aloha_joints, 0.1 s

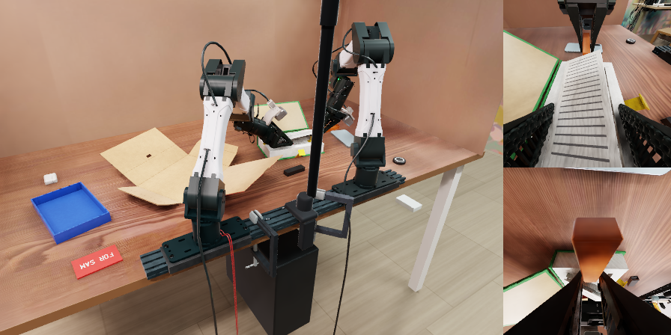R joints -27 109 75 -63 -24 71, 311 -333 63, 7 41 -91, -99 17 0, 19. L joints -40 135 88 -3 52 42, 336 -186 53, -17 -87 -46, -98 19 1, 88. Camera -592 453 565, 76 -42 -49, -48 -88 0
[-0.690, 2.351, 1.535, -0.046, 0.902, 0.731, 1.00, -0.464, 1.911, 1.315, -1.108, -0.412, 1.237, 0.21]

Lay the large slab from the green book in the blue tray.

[-0.714, 2.380, 1.576, -0.037, 0.878, 0.694, 1.00, -0.466, 1.907, 1.322, -1.111, -0.416, 1.234, 0.00]
